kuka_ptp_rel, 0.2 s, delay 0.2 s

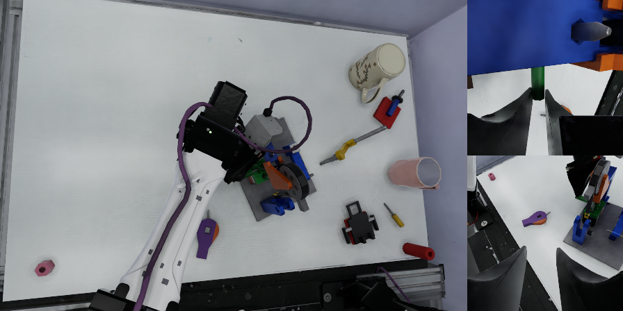R joints 36 25 59 -47 -22 3, 94 -156 321, 50 84 -21, 83 -54 -14, 31. L joints -25 119 100 -59 44 27, 329 39 105, -15 -69 -71, -79 -35 51, 13. Camera 297 199 700, 12 -23 -97, -2 -97 23

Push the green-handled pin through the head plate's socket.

R: GRIP(31.5)
L: PTP_REL {A1 -0.81, A2 -2.36, A3 -2.97, A4 3.99, A5 -1.96, A6 -1.30}
L: GRIP(9.6)
